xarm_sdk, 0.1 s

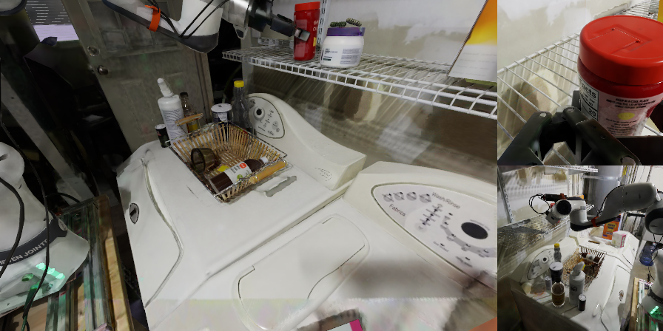R 797 -85 377, 63 -68 -37, -74 -67 -2, 65. Camera 274 -544 437, 44 66 -60, 81 -58 -4
arm.set_servo_cartesian([797.4, -85.0, 377.5, -176.3, -68.1, -51.4])
arm.set_gripper_position(630)

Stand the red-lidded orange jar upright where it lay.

arm.set_servo_cartesian([789.8, -89.5, 385.7, -175.7, -67.7, -53.0])
arm.set_gripper_position(234)
